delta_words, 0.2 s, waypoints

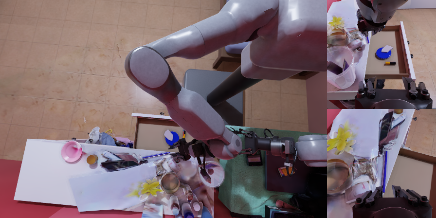R 32 783 -79, -55 81 -17, -29 0 96, 25. L 282 722 -24, -72 69 8, 10 -1 100, 61. Camera 879, 0 99 16, 100 0 0

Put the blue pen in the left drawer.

R left 2 up 6 near 10 cw 5 tipleft 1 close 1 L down 1 tipaway 0 open 1
